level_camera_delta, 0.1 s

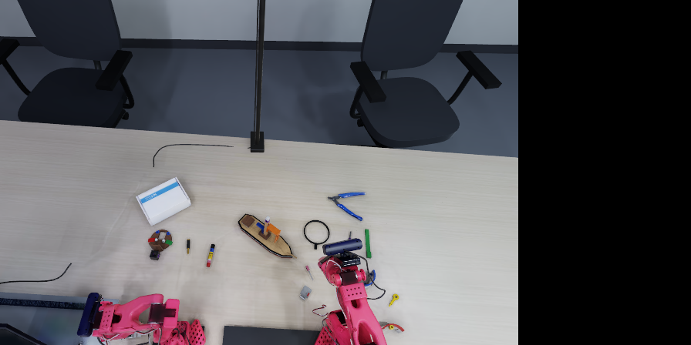R 184 782 260, -8 88 46, 54 43 -72, 11. L -303 852 106, 0 100 -2, 99 0 13, 16. Camera 878, 2 82 57, 100 -3 0

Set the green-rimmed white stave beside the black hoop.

R500500500500500500499 L500500500500500500484
